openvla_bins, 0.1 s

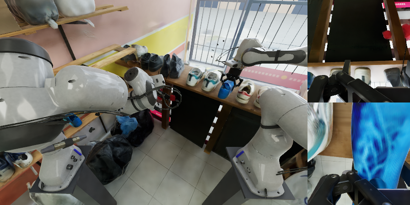R 545 -109 1034, -11 80 59, 85 38 -36, 70. L 49 -42 870, 42 22 88, -78 -41 47, 89. Camera 720, -4 -74 -67

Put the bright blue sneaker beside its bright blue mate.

125 130 123 129 129 128 123 128 128 128 128 128 128 255
